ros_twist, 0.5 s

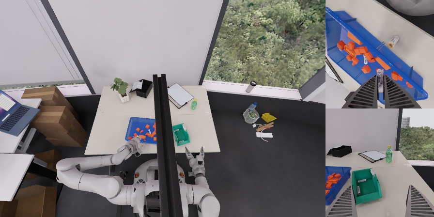R 356 -267 191, 93 -2 -37, -2 -100 0, 119. L 473 183 114, 64 -14 -75, -38 80 -47, 12. Camera -92 4 1378, 57 -2 -82, -1 -100 2

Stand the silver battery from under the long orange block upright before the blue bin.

right_twist: {linear: {x: 0.000, y: 0.000, z: 0.000}, angular: {x: 0.00, y: 0.00, z: 0.00}}
right_gripper: {position: 0.119}
left_twist: {linear: {x: -0.063, y: 0.019, z: -0.027}, angular: {x: 0.47, y: -0.46, z: -0.31}}
left_gripper: {position: 0.004}
